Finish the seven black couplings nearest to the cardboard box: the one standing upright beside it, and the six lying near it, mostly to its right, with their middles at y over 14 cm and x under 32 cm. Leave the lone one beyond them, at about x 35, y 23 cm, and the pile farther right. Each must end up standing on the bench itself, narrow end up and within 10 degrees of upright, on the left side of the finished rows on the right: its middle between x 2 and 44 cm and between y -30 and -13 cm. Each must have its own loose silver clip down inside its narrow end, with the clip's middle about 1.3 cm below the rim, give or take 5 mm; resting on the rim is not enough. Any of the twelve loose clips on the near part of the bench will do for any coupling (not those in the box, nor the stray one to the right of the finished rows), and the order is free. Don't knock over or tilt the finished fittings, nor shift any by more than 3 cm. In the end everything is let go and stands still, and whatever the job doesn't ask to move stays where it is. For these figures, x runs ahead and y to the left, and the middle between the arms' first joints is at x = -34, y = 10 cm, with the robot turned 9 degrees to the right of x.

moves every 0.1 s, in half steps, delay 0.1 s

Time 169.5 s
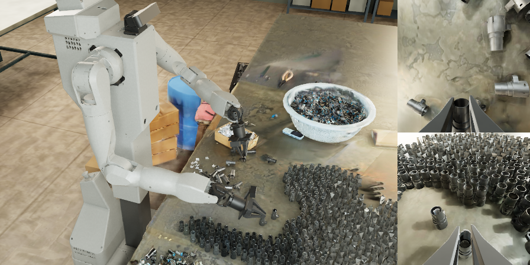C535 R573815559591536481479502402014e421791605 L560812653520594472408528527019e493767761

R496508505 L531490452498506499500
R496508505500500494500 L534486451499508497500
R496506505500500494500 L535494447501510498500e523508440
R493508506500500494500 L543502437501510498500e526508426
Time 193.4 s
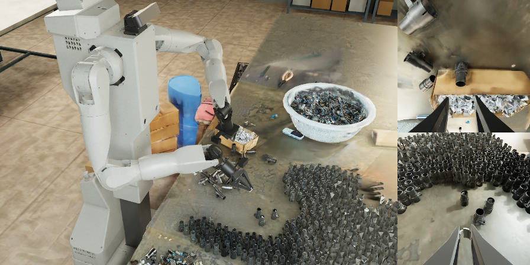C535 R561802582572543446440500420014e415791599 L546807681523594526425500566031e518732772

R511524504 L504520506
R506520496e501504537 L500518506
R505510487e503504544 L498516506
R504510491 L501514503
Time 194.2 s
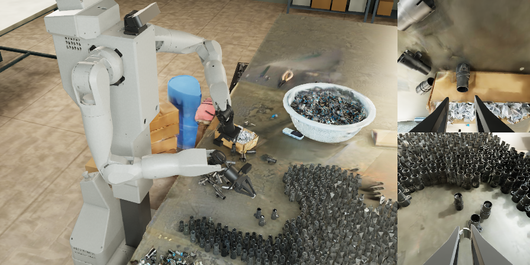C535 R564806579572543446440500420014e417792608 L548811683523594526424501565031e517733772

R505508491 L496502499
R503512510 L496502499
R499508502
hold
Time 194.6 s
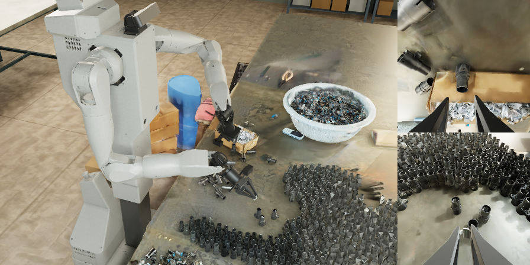C535 R565807577572543446440500420014e418792611 L548811683523594526424501565031e517733772

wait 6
R503504493 L503510503
R508508484502500501500 L507520505
R510510480 L507528509
R512508481503502499500 L505528508
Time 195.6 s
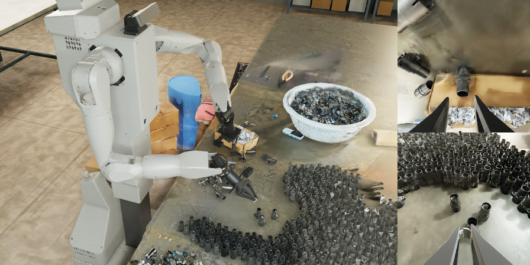C535 R565810576572545446440500420014e418792611 L548814683523594526424501565031e516734772

R515502482e516498504 L503528508
R514504480 L504526506
R513504482503500499500 L502516505
R516504487 L501506503
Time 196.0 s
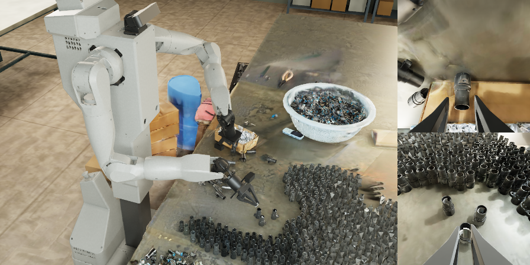C535 R567812572571545446439501421014e420792611 L549819685523594526424500565031e515736772

R515506482 L500500500502502501495
R514506480 L500500500500502500495
R510504485 L503498499500500500494
R508500486 L502500501500500500494
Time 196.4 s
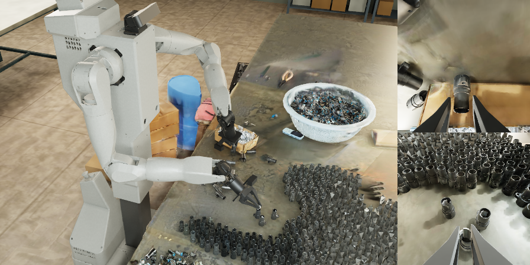C535 R569814570572546447440502420014e422791610 L549819684523594526425500566026e515736772

R507498488 L502500501500500500494
R506496489 L499500502500500500494
R504496489 L499500502500500500494
R504496489 L500500500500500500495
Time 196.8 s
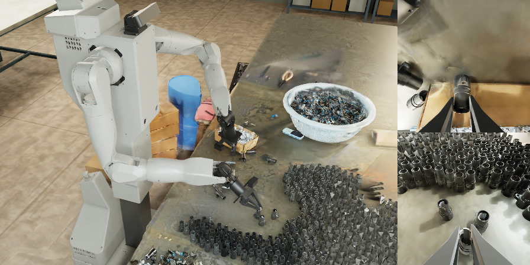C535 R570815568572546447440502420014e423791609 L549819684523594526425500566019e515736772

R502502490 L500488500500500500495
R498508493 L500478500500500500495
R497512497 L499476502500500500507
R497510497 L504482501
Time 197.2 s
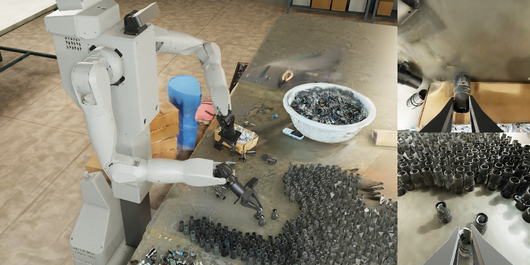C535 R570815567572545447440503420014e423791608 L549818684522594526425499566019e515736772

R499506497 L504484501
R499506497 L501484503
R499506497 L502482501
R499506497 L504480501
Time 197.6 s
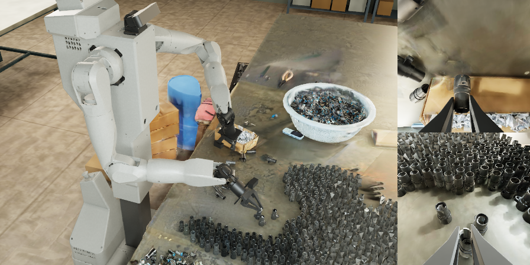C535 R570815567573544447440503420014e423791608 L549815684522594526425500566019e516735772

R497504497 L504480501
R498504499 L504486501
R498504499 L504494501
R498504499
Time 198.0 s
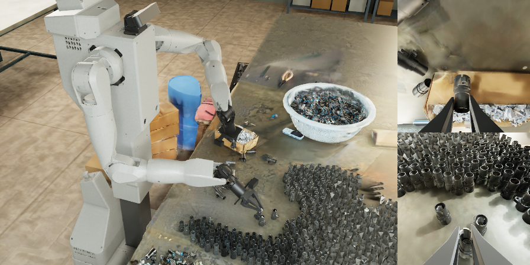C535 R571815567572544447440503420014e423791608 L549813684522594526425500566019e516733773

R498504499
hold
R498504499
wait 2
R500494500
R501486498
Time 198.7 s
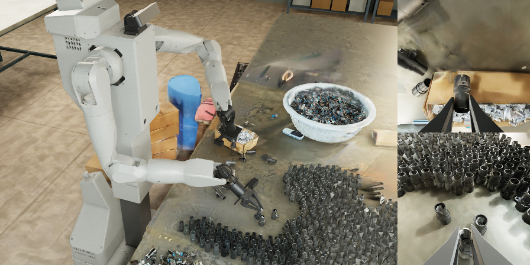C535 R571815567572544447440503420014e423791608 L549813685522594526425500566019e516733773

R503478499
R505470498
R502456507
R497440518500502494500
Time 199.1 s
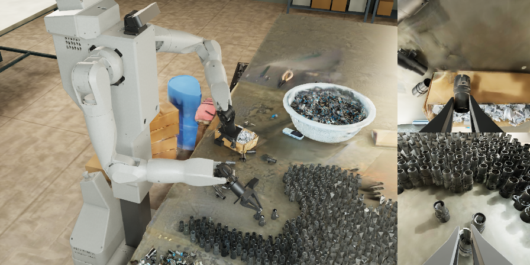C535 R569815567571547447440501420014e423791608 L549813685522594526425500566019e516733773

R486438542499500491500
R477446560499500491500
R482466553
R482474549
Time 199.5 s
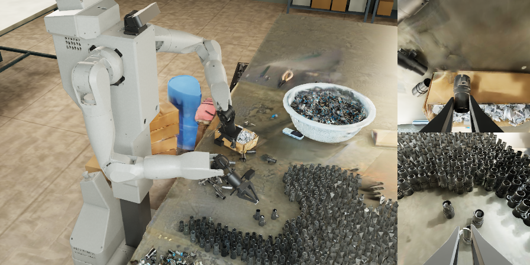C535 R565808573571546447439502421014e419792611 L549813685522594526425500566019e516733773

R483468540
R488460532498500493500
R496472522500500494500
R501480513500500494500e498500523
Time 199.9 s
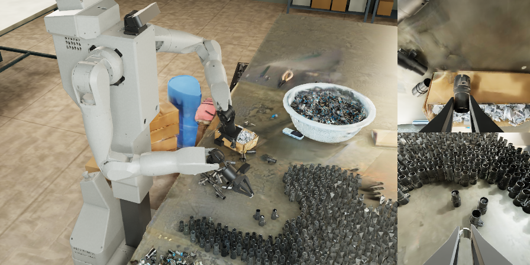C535 R562806580571547447439502421014e415792615 L549813685522594526425500566019e516733773

R508488495498500493500e503500514
R514492486500500494500
R515488489500500494500
R514484486498502493500
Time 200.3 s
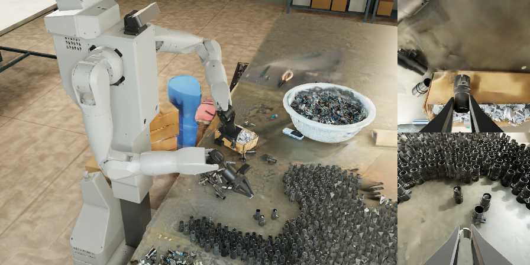C535 R561809580570548447440502420014e415792617 L549813685522594526425500566019e516733773

R519480488498500493500
R519480488498500493500
R515476489498500493500
R515478489499500491500
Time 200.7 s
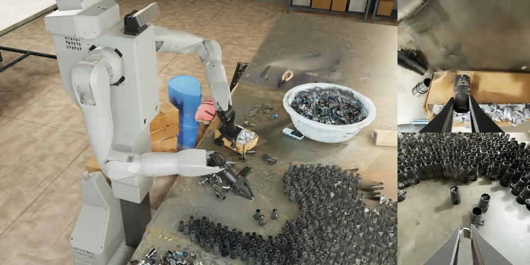C535 R562810578570548447439501421014e416792617 L549813685522594526425500566019e516733773

R517480489499500491500
R518482487498500493500
R514478490498500493500
R512474496499500491500
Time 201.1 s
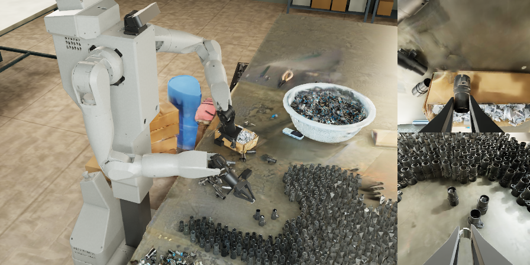C535 R563811576570547447439501421014e417792616 L549813685522594526425500566019e516733773

R511474498499500491500
R511474500498500493500
R511476500500500494500
R511476500500500494500
R509480499
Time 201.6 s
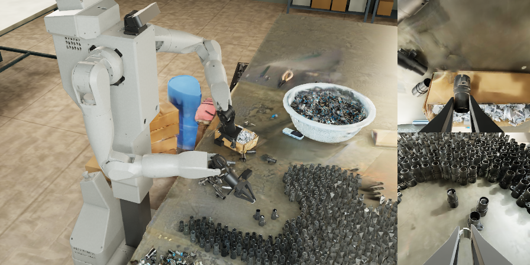C535 R564811576571547447439502421014e417792615 L549813685522594526425500566019e516733773

R504486500
R502492501
R502496501
hold
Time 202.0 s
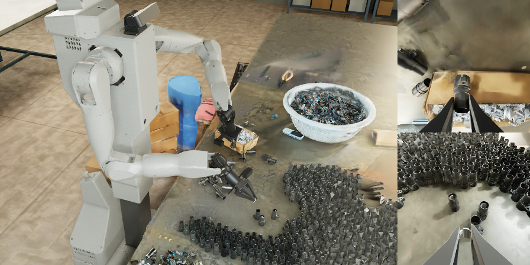C535 R565809576571545447439503421014e418792615 L549813685522594526425500566019e516733773

hold
R504504491
R504510482497498501500
R507510477
R507514477
R507512477
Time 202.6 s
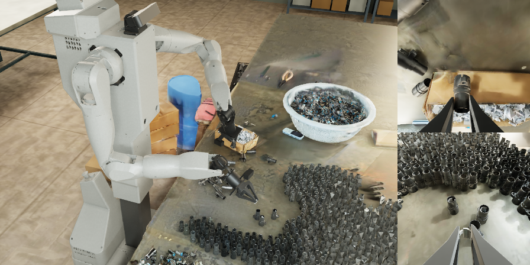C535 R566809573572545447440502420014e419792613 L549813685522594526425500566019e516733773

R510510480499498502500
R508510479
R508510479499498504500
R507514481
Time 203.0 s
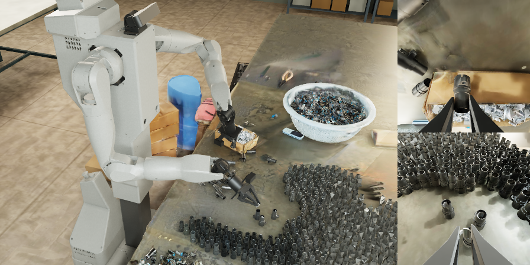C535 R568811570572545448441502419014e420791611 L549813685522594526425500566019e516733773

R507518481
R504514484
R503510486
R502506490
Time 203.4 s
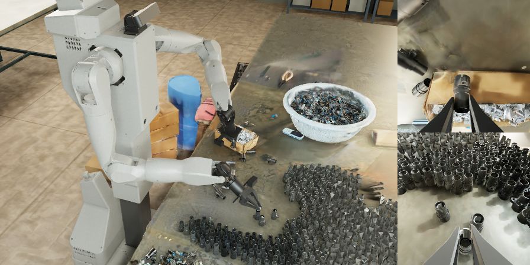C535 R569813567572546448441501419014e422791609 L549813685522594526425500566019e516733773

R501506492
R499504491
R500506489
R498512493
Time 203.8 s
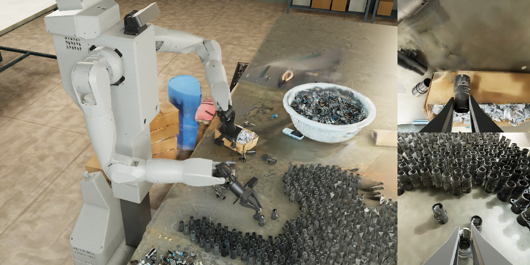C535 R569813565572545448441501419014e422791608 L549813685522594526425500566019e516733773

R495516496
R491522501
R491520501
R496512500
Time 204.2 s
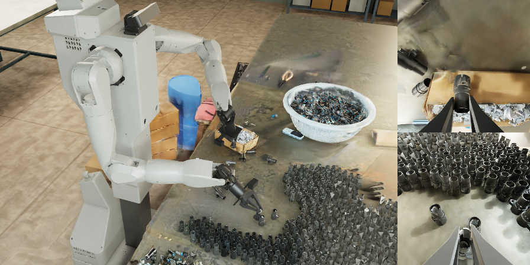C535 R570814564573545448441501419014e422791608 L549813685522594526425500566019e516733773

R496510500
R496508500
R496508500
R496508500
R496508500
R496508500
R496506499
R496506499
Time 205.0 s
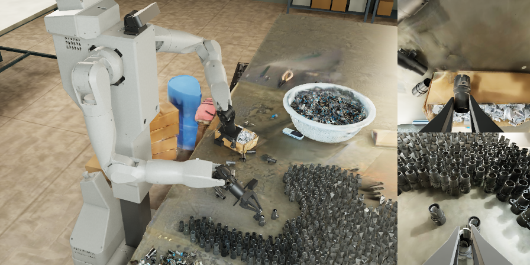C535 R569815564573545448441501419014e422791608 L549813685522594526425500566019e516733773

R497506501
R497506501
R497506501
R497506501
R497504501
R498504499
R498504499
R498504499
hold
R497504501
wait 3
R500504500498500499500
R499506502
R499506502496500494500
R499506502495500492500
R497506501493500489500
R498506499493500489500
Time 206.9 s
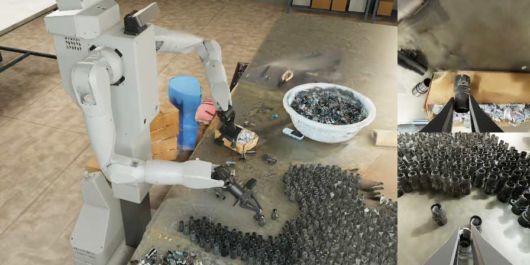C535 R569815565575539446441501419014e421791608 L549813685522594526425500566019e516733773

R498506499493500489500
R498506499493500491500
R499506497493500491500
R498506499493500489500
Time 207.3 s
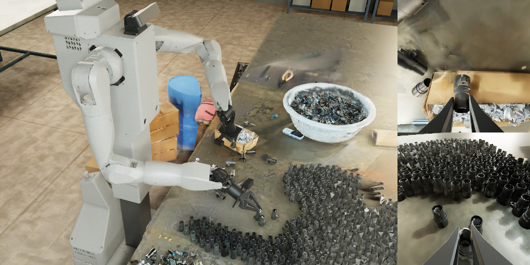C535 R569815566577531444441502419014e419791608 L549813685522594526425500566019e516733773

R496506499496500494500
R497506497
R499506497
R499506497
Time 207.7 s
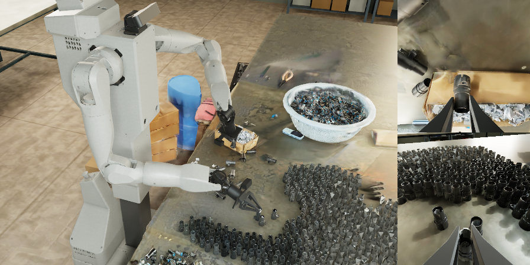C535 R569815566578526444441503419014e418792607 L549813685522594526425500566019e516733773

R499506497
R499506497
R498506499
R498506499
R499506497
R499506497
R499506497
R499506497
R498506499
R499506497499500502514
R498506499499500502513
R500506500502498501509
R500506504
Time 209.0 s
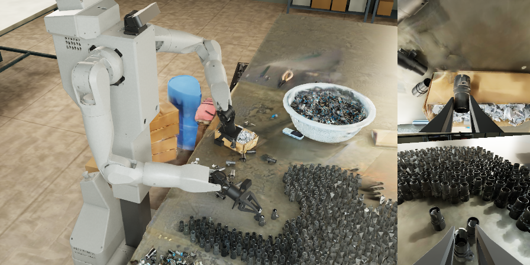C535 R569814565578526443441502420026e418792607 L549813685522594526425500566019e516733773

R500506504
R500506504
R496498509
R491488514
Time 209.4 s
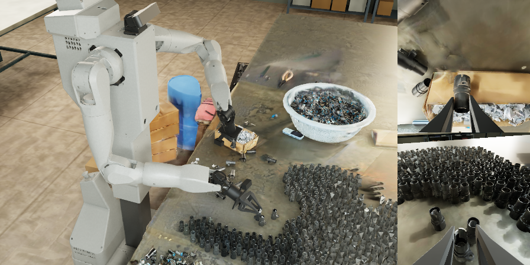C535 R569815565578526443441502419026e418792607 L549813685522594526425500566019e516733773

R479466522
R474444529
R480406535
R491370540499498491500
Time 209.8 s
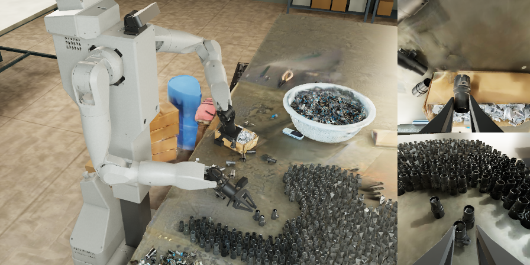C535 R562814568576532444441500419027e413792608 L549813685522594526425500566019e516733773

R496348544498500489500
R496344544499500487500
R488370560497496486500
R480392569495494485500e480502542
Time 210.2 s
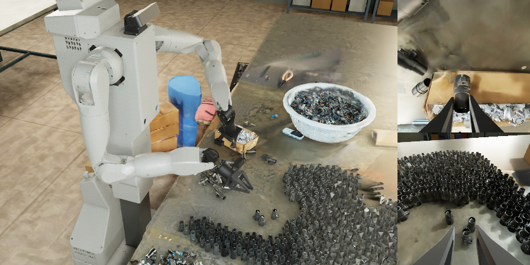C535 R559792576577531444441500419027e409793611 L549813685522594526425500566019e516733773

R483428556486486480500e462502509
R491452541480478473500
R492462522475474471500
R487460506472478472500
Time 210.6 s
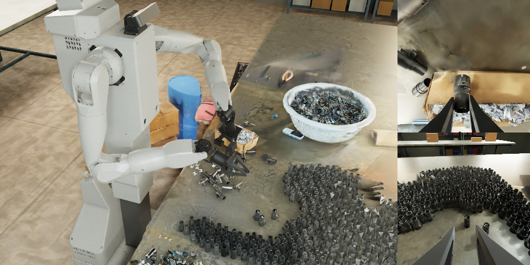C535 R556784588586518451451498413027e402793611 L549813685522594526425500566019e516733773

R491458518473476470500
R495458530473474470500
R495462530472472472500
R494464528472472472500
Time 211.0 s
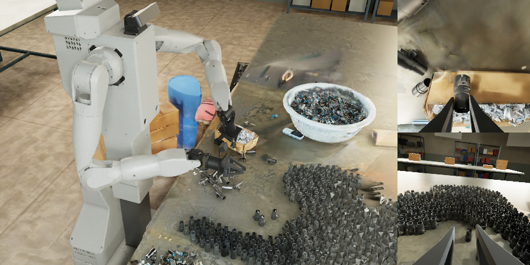C535 R553781591593497465464488407027e394792598 L549813685522594526425500566019e516733773

R491464524472474472500
R492466527473474475500
R494466534473472475500
R494464534471472474500
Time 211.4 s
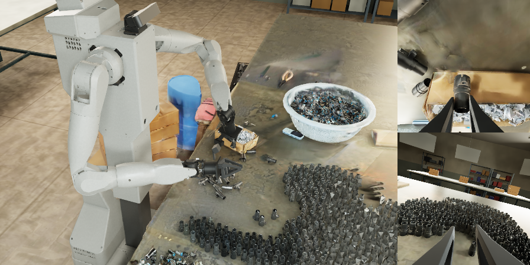C535 R550781596597480483478475406027e390789587 L549813685522594526425500566019e516733773

R495462530472472472500
R495460530472472472500
R494462532471472474500
R494464534471470476500
